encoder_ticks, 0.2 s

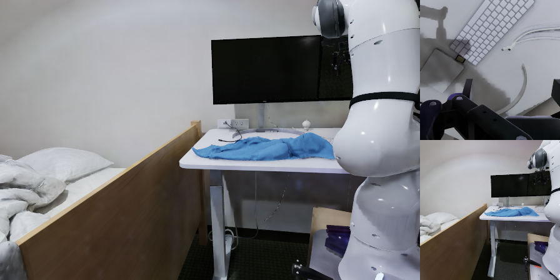R joints -43 14 -47 -77 4 98 34, 651 56 326, 19 -12 -97, 51 86 0, 88. Camera -525 116 300, 84 48 -24, 49 -87 -5
1554,2211,1516,1170,2092,3164,2435,88

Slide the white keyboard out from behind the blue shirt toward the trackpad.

1532,2247,1530,1215,2125,3140,2419,88
